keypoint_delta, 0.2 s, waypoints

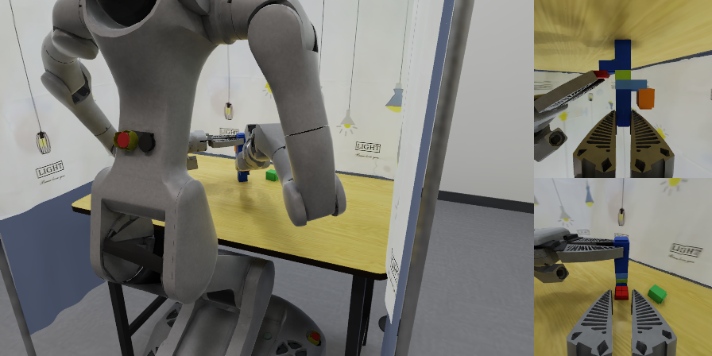R -73 453 1218, -21 51 83, 97 0 25, 44. L -102 373 1279, 97 1 25, -25 0 97, 32. Camera 529, 0 38 93, 100 0 0

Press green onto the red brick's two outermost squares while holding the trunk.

R500472501496499500505499502 L500500500508500469492500531
